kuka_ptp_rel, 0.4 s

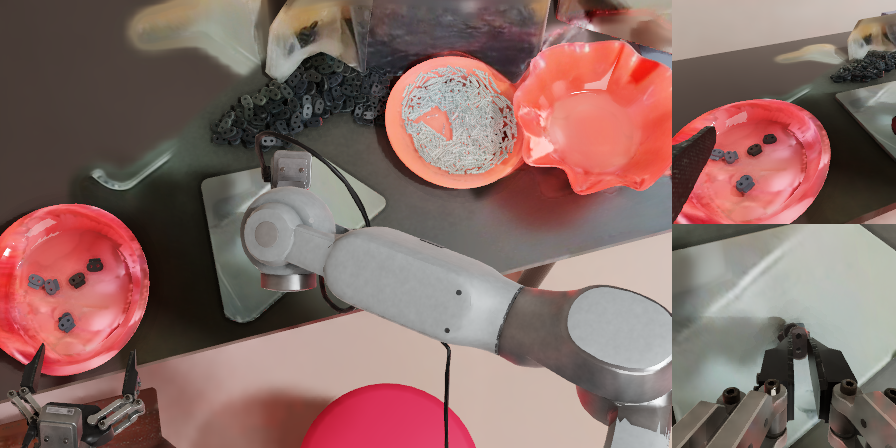R joints 13 70 -66 78 138 -18 65, 597 -20 45, 34 -1 -94, -5 -100 0, 13. L joints 101 -65 -28 -127 -20 7 -8, 419 218 146, 95 -12 -28, -12 -99 1, 100. Camera 147 -53 1376, 31 -2 -95, -5 -100 0

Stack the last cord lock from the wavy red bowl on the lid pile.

R: PTP_REL {A1 -0.17, A2 0.09, A3 -0.13, A4 -0.42, A5 -0.24, A6 -0.06, A7 -0.37}
R: GRIP(8.0)
